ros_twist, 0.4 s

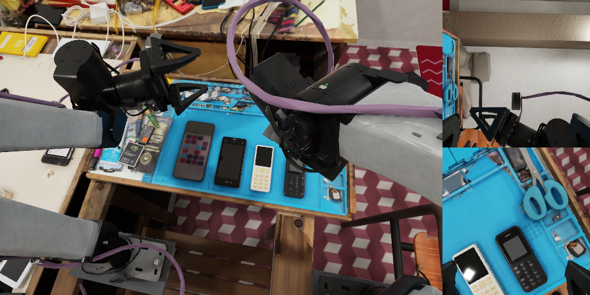R 259 -98 129, 36 -21 -91, -51 -86 0, 86. L 334 121 214, 40 -92 0, 2 1 100, 86. Camera 51 -2 560, 37 14 -92, 17 -98 -8

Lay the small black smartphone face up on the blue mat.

right_twist: {linear: {x: 0.025, y: -0.109, z: 0.028}, angular: {x: -0.01, y: 0.00, z: -0.23}}
right_gripper: {position: 0.087}
left_twist: {linear: {x: 0.000, y: 0.000, z: 0.000}, angular: {x: 0.00, y: 0.00, z: 0.00}}
left_gripper: {position: 0.087}
